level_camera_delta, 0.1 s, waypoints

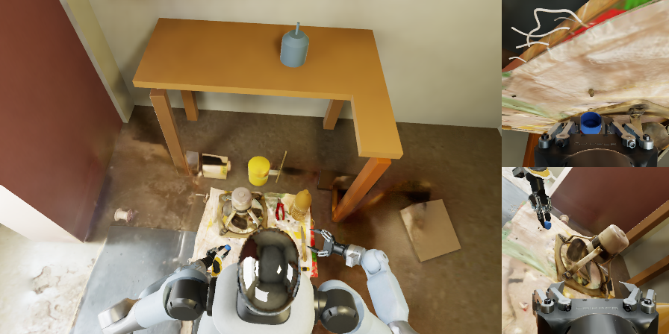R 288 1334 467, -78 41 48, 11 -66 74, 81. L -101 1527 477, 60 50 62, -72 0 70, 30. Camera 1568, 1 84 54, 100 -1 0

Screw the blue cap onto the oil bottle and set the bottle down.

R500500500500500500499 L500499500500500500470
